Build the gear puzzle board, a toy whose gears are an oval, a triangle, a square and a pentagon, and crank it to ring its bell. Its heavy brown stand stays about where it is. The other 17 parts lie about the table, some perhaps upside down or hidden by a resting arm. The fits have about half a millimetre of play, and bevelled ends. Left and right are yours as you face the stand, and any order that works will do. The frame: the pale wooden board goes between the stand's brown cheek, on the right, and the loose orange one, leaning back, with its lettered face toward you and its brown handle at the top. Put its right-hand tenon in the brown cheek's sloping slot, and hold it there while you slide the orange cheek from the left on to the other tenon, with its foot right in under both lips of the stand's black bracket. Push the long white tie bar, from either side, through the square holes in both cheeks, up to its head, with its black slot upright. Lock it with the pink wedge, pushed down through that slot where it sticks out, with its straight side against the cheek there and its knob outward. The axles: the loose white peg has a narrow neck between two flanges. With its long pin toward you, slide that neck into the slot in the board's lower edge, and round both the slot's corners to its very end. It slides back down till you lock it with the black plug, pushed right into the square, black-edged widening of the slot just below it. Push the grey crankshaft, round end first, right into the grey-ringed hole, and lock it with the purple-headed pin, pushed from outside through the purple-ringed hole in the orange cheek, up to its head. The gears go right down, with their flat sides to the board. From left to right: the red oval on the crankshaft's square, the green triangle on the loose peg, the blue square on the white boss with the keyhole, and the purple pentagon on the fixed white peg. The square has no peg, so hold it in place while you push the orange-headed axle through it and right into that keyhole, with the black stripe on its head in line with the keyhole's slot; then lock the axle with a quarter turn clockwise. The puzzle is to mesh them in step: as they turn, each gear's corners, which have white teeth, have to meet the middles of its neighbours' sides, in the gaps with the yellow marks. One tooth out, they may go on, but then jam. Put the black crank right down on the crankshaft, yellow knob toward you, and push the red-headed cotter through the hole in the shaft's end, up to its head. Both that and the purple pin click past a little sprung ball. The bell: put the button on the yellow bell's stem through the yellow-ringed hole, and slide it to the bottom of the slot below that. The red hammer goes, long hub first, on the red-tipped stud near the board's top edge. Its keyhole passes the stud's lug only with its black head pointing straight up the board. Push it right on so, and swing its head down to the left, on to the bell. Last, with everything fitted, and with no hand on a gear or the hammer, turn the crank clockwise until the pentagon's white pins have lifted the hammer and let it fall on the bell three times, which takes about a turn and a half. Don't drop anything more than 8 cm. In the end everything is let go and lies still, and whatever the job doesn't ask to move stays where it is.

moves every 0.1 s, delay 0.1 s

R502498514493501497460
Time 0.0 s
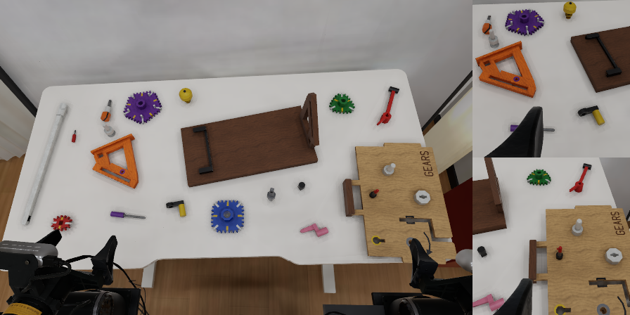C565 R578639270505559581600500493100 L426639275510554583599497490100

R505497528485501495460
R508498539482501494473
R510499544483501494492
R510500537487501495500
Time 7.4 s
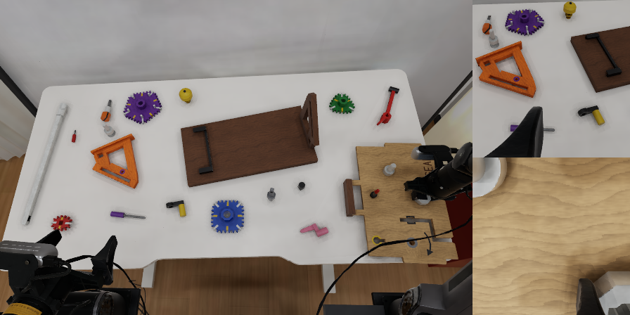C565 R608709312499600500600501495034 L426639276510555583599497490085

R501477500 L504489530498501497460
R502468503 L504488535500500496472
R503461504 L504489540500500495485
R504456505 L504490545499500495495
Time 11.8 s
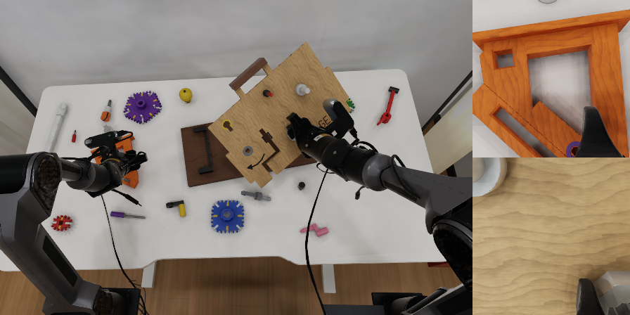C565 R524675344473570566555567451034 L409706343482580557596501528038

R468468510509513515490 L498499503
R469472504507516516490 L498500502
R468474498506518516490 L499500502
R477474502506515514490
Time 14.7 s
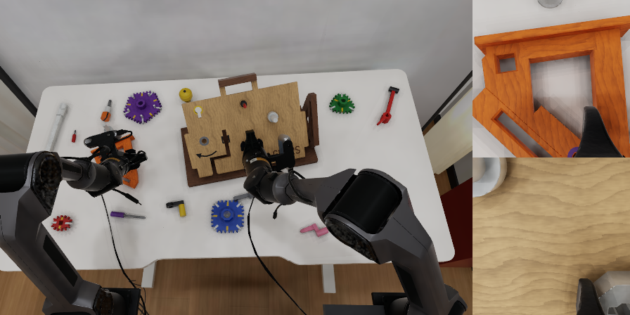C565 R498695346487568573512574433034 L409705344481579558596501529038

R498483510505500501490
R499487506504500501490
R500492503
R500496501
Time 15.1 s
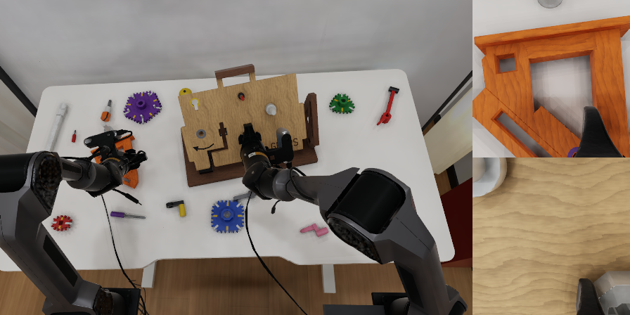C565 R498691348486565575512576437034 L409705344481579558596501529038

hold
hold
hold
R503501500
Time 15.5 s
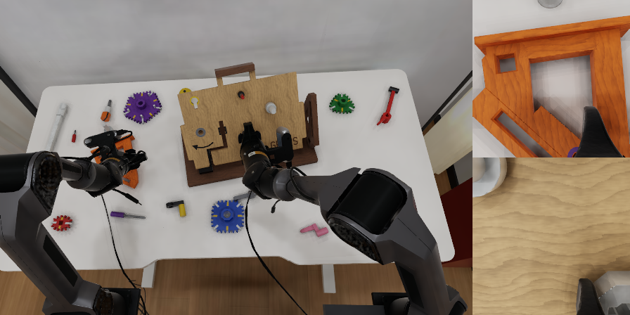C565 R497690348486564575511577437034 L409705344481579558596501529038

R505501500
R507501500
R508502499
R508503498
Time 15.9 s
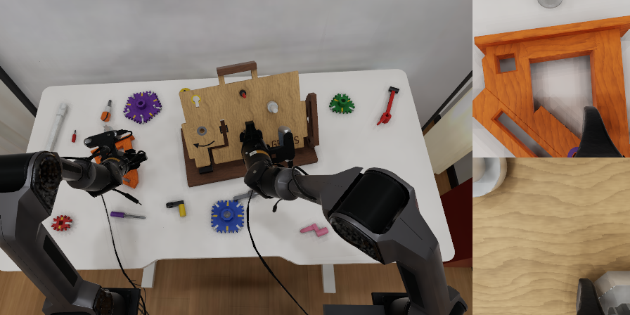C565 R499690349486563576511577438034 L409705344481579558596501529038

R507503498
R505503498
R503503498
R501503497
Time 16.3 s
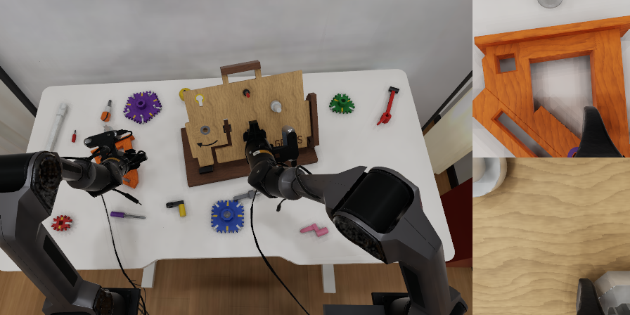C565 R501689349486563576510578438034 L409705344481579558596501529038

R500504497
R500504497
R500504497
R500503497
R500503498
R500502498
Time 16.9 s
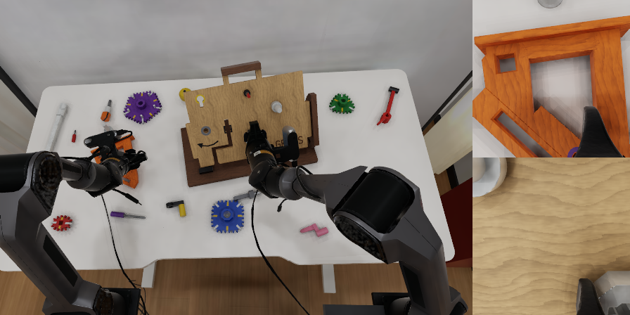C565 R501690349486564576511577437034 L409705344481579558596501529038

hold
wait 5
R501499500
R503500500
R503500501
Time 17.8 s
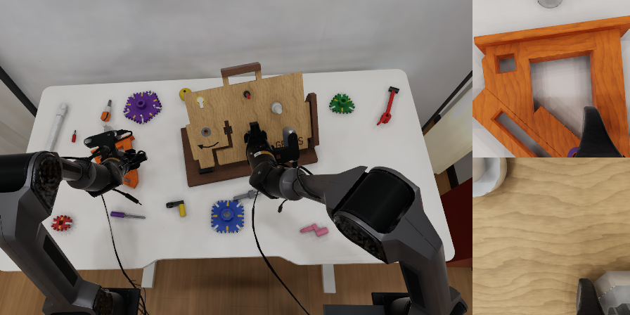C565 R501690348486564576511577437034 L409705344481579558596501529038

R504500501
R504500502
R505500502
R505500502
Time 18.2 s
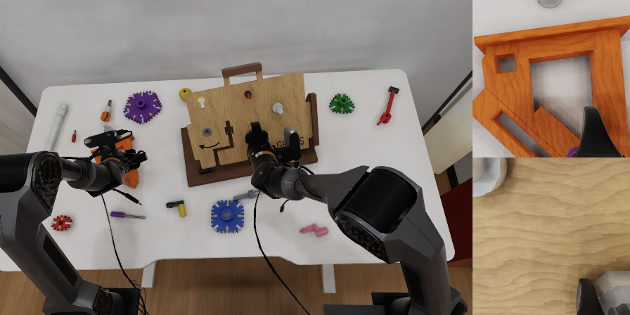C565 R502690348485564575511577437034 L409705344481579558596501529038

R505500502
R508500503
R511500504500502499490
R513501505
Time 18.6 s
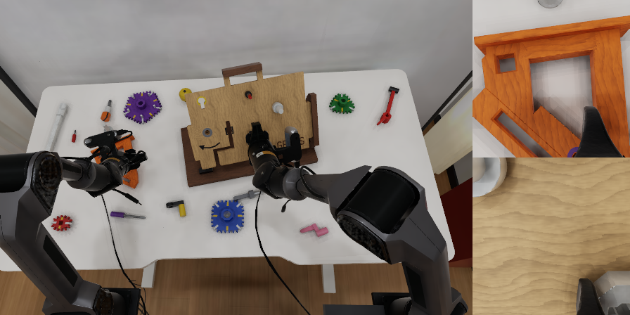C565 R502690348484564575512577437034 L409705344481579558596501529038

R513501506501503499490
R512501506501503499490
R512501506501503499490
R512501506501504499490
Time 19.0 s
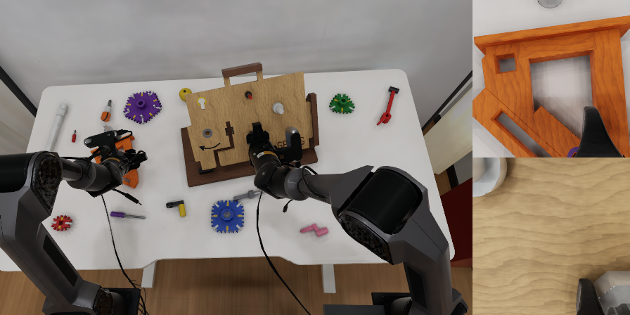C565 R502690348483564575512577437034 L409705344481579558596501529038

R512501506501504499490
R512501507501504498490
R511501506501503499490
R510501506501503499490
R510501506501503499490
R505501504501503499490
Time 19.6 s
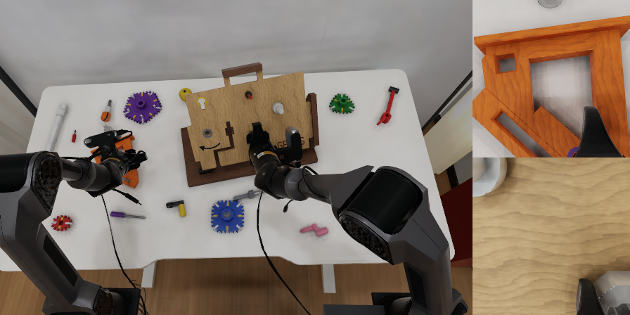C565 R502690348483564575512577437034 L409705344481579558596501529038

R500502503500503499490
R496501502
R493501501
R493501500
R489501498
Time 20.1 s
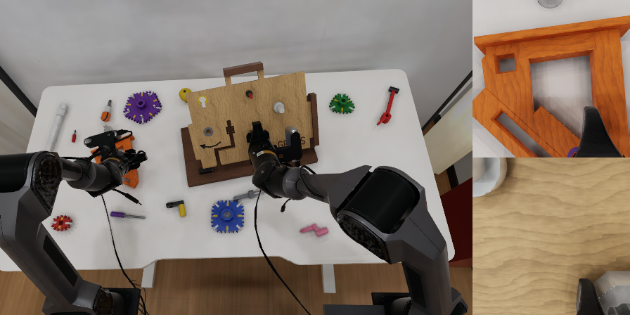C565 R503690349487564576510577437034 L409705344481579558596501529038

R485501496500498500490
R483501494
R486500495
R488500495500497500490
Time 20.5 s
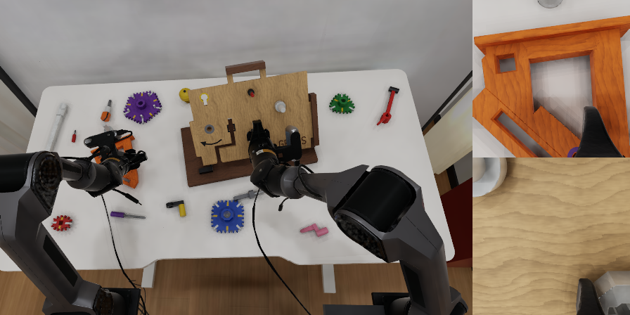C565 R503690350488564576510577437034 L409705344481579558596501529038

R490500495500497501490
R491500495500497501490
R490500495500497501490
R489500494500497500490
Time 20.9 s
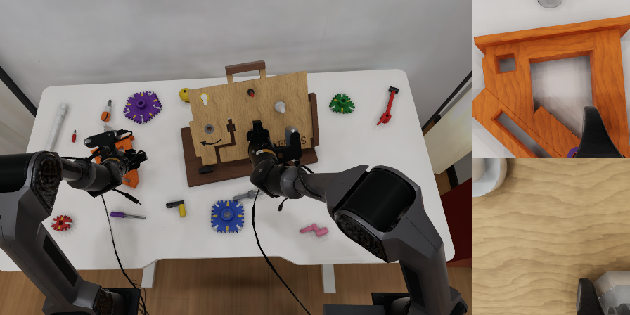C565 R503690350488564576509577437034 L409705344481579558596501529038

R490500494499497500490
R489500494500497500490
R489500494500497500490
R491500496
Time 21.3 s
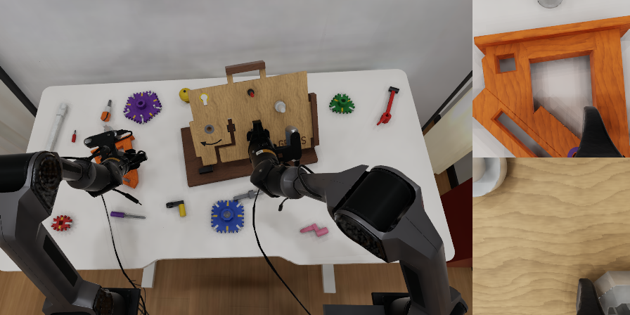C565 R503690350488564576510577437034 L409705344481579558596501529038

R492500496
R494500498
R497500499
hold
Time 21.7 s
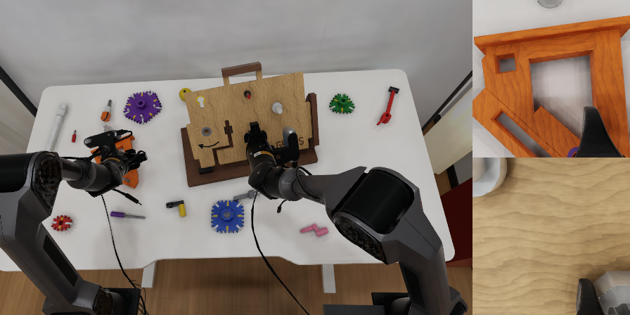C565 R501690349487564576511577437034 L409705344481579558596501529038

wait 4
R501501500
R502501500
R503501500
R504501500
R505501500
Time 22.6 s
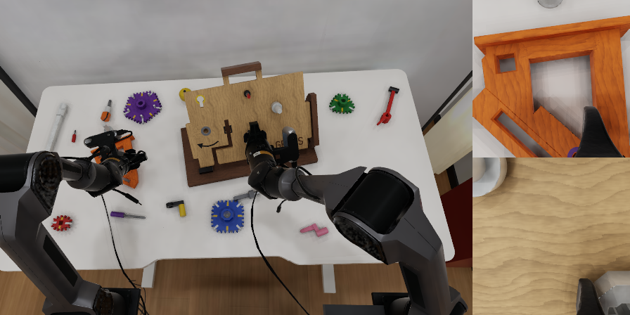C565 R501690349486563576510577437034 L409705344481579558596501529038

R506502500
R507502500
R508501500
R510501501
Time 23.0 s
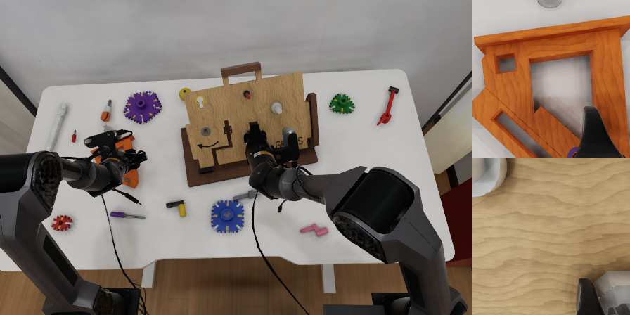C565 R501690349486564576511577437034 L409705344481579558596501529038

R512500502
R513499502
R512499503
R511499503
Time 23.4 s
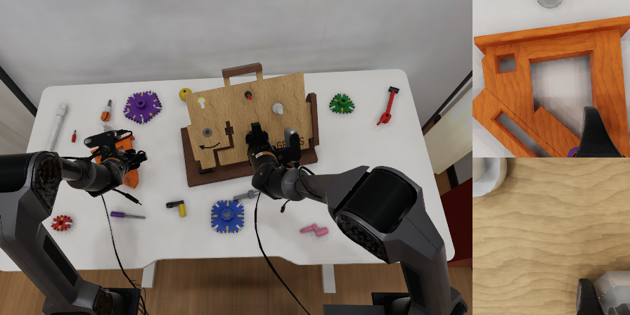C565 R502690348485564575511577437034 L409705344481579558596501529038

R511500504
R511500504
R511500504
R511500504
R511500504
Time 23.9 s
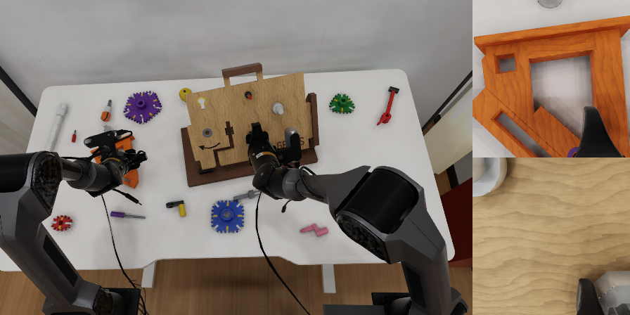C565 R502690348484564575512577437034 L409705344481579558596501529038

R510500504
R509500504
R504500503
R499500501
R495500500
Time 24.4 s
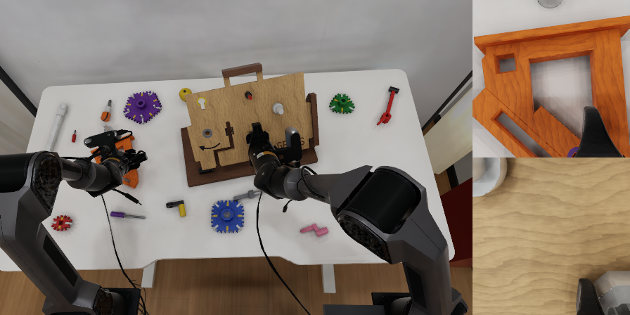C565 R502690348484564575512577437034 L409705344481579558596501529038

R491500500
R491499500
R487499497
R483499494
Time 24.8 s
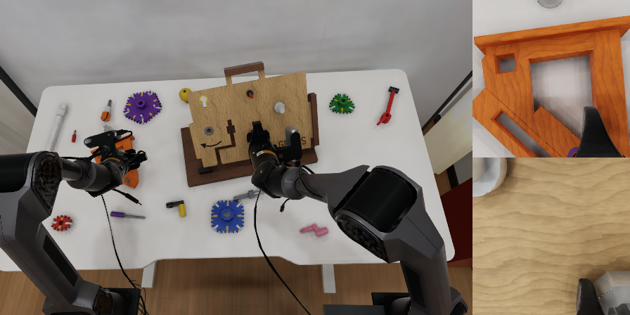C565 R503690349488564576511577437034 L409705344481579558596501529038

R482499494
R484499494
R487498494
R490498495
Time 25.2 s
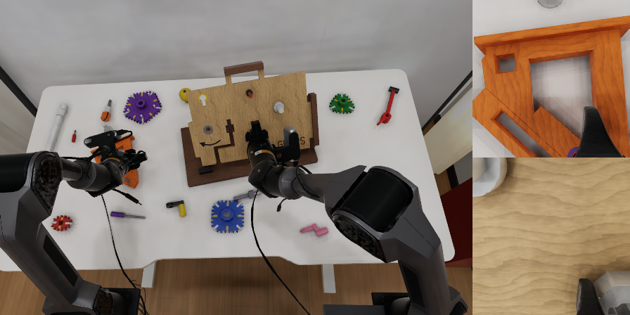C565 R502691349489564576511577437034 L409705344481579558596501529038

R492499495
R491499495
R490499494500497501490
R490498494500497501490
R490498494
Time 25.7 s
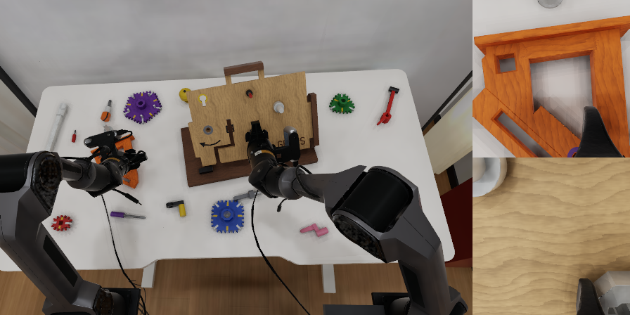C565 R502691349488564576511577437034 L409705344481579558596501529038

R490498494
R490498494
R491498495
R492498496
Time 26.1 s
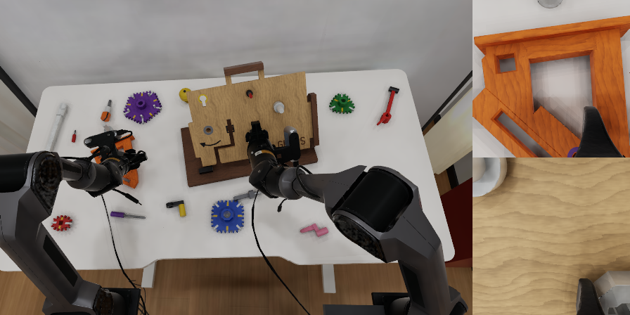C565 R502691349488564576511577437034 L409705344481579558596501529038

R493499496
R495499498
R498499499
hold
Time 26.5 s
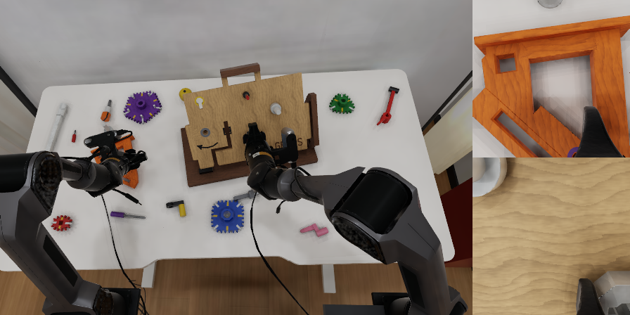C565 R500691348487564576511577437034 L409705344481579558596501529038

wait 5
R500499501
R501499501
R502500501
R503500501
R504500501
R505501501
R506501500
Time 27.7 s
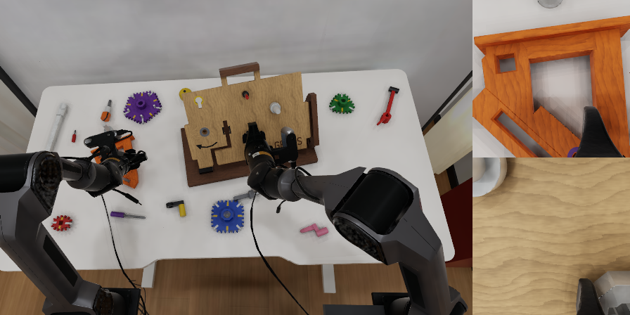C565 R500690348486564576512577438034 L409705344481579558596501529038

R507502501
R507502501
R507502502
R507501502
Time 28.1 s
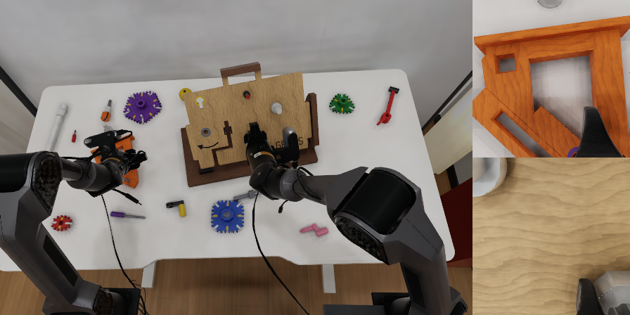C565 R501690348486564576512577438034 L409705344481579558596501529038

R509502502
R511502503
R512502503
R510501503
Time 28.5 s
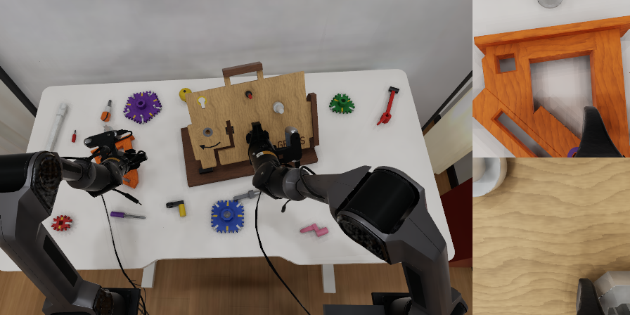C565 R503690348485564575512577437034 L409705344481579558596501529038

R508501503
R506501502
R505501502
R505501502
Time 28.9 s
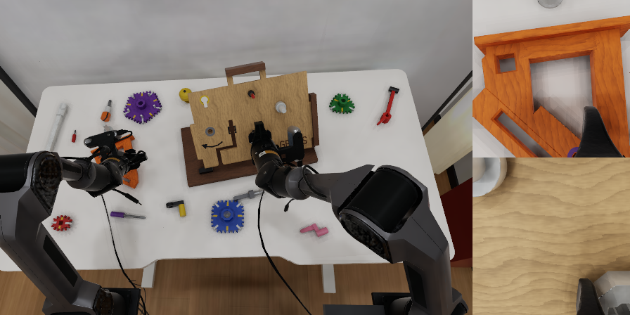C565 R504690349485564575512577437034 L409705344481579558596501529038

R504501502
R504501502
R503501501
R502501501
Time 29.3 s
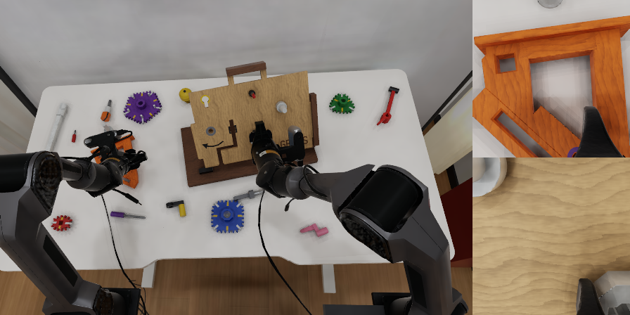C565 R504690349485564576511577437034 L409705344481579558596501529038

hold
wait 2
L498506508
L497512514501500500500
L496512515
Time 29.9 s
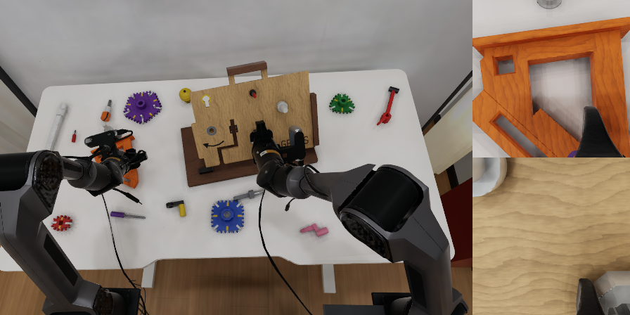C565 R505690349486564576511577437034 L409707346481579558596501529038

L495511513
L495510511
L495509509
L495508508
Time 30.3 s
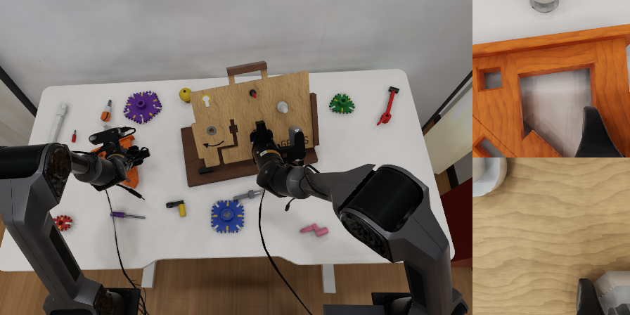C565 R505690349486564576511577437034 L409711350482579558596501529038

L495506506
L495505506
L495505506
L495505506
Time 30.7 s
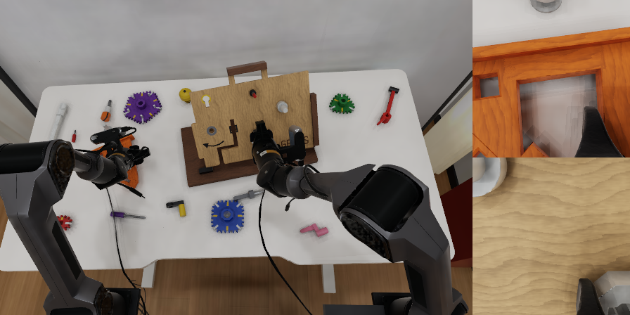C565 R505690349486564576511577437034 L408714351481579558595501530038

L495504505
L496502503
L497500502
L497499502
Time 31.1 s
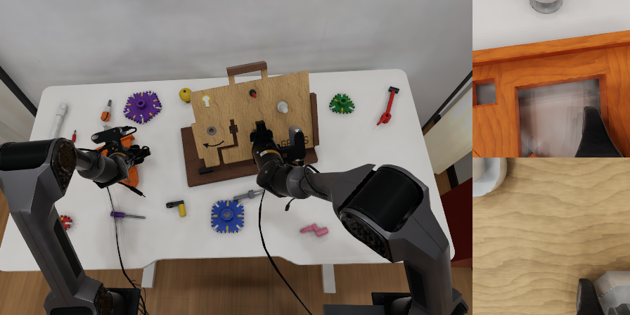C565 R505690349486564576511577437034 L407715352481579558595501530038

L497499502
L497499501
L497499501
L498499500501501500462
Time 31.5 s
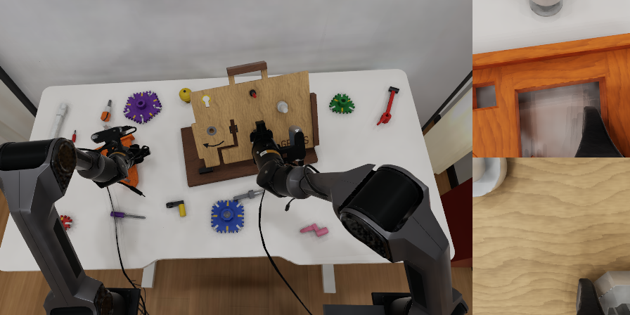C565 R505690349486564576511577437034 L407715353481579558596501529038

L499500500501501500462
L500500500500500500478
L500500499500500500478
L499500499500500500478
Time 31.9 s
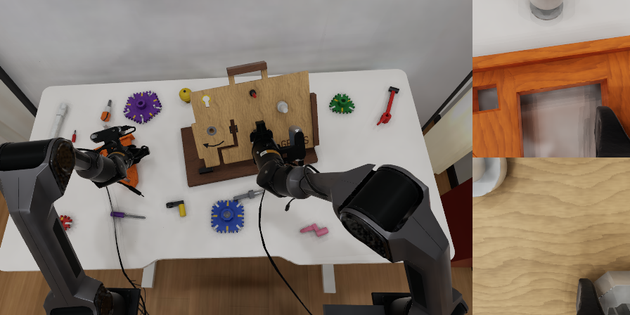C565 R505690349486564576511577437034 L407715353482579559596500529023

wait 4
L501488499
L502477499
L500466498499495496490
L498459499498490492490
L502465499498487486490
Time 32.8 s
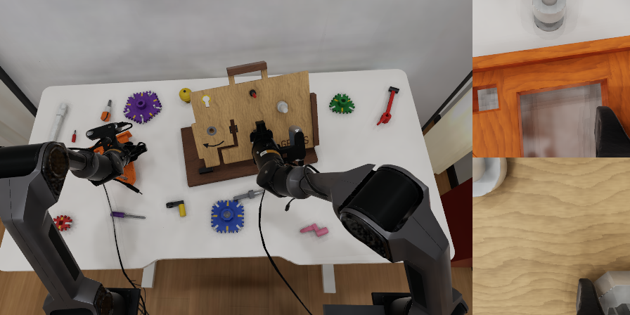C565 R505690349486564576511577437034 L406707352482580558594498533023

L506472501498486482490
L511476505500486480490
L514477507501486479490
L516475507501486478490
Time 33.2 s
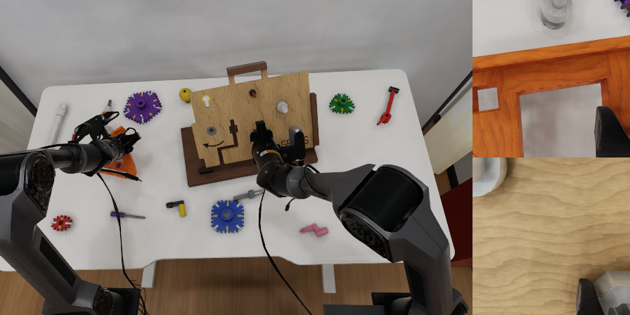C565 R505690349486564576511577437034 L408701352487583553588485546023

L518474507501487477490
L519472507501487477490
L519470507501487477490
L520469506500488477490
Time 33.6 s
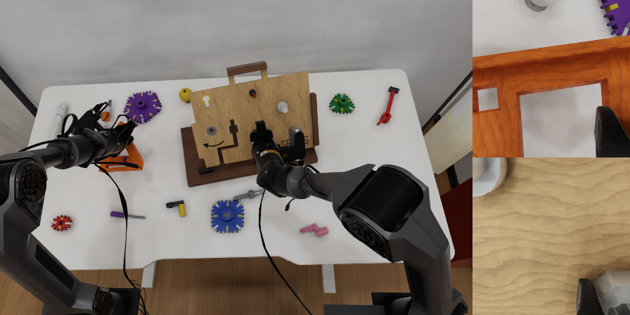C565 R505690349486564576511577437034 L413693354499585552571464561023

L521470506499489477490
L523473505498491478490
L525476505498492477490
L527482505496492476490
